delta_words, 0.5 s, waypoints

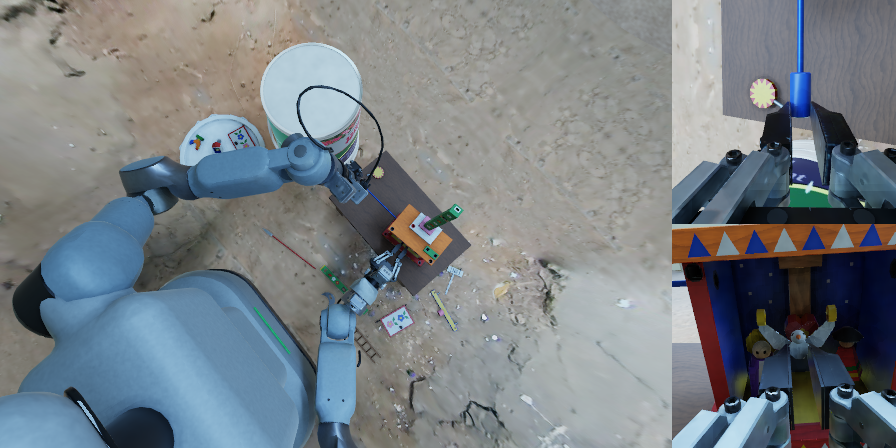R 202 992 87, 68 6 73, 74 0 -68, 12. L 68 940 249, 43 90 9, -66 38 -64, 12. Camera 1205, 0 99 14, 100 0 0

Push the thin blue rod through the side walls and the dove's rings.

R up 1 tipaway 0 close 1 L right 11 near 13 tipaway 0 close 12
